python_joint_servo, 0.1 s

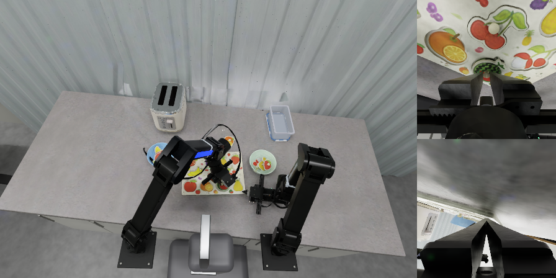R joints -14 127 24 22 -57 -101, 234 -165 18, 28 79 -54, -95 14 -29, 0. L joints -39 136 89 -45 21 101, 273 -53 30, -30 -26 -92, 65 -76 1, 11. Camera -104 19 1037, 52 -1 -86, 2 -100 2
right.servo_j([-0.243, 2.210, 0.427, 0.383, -0.990, -1.766])
right.gripper.move(0.000)
left.servo_j([-0.684, 2.369, 1.550, -0.786, 0.372, 1.770])
left.gripper.move(0.011)

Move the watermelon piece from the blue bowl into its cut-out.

right.servo_j([-0.244, 2.213, 0.428, 0.378, -0.907, -1.771])
left.servo_j([-0.684, 2.371, 1.549, -0.783, 0.372, 1.771])
left.gripper.move(0.000)
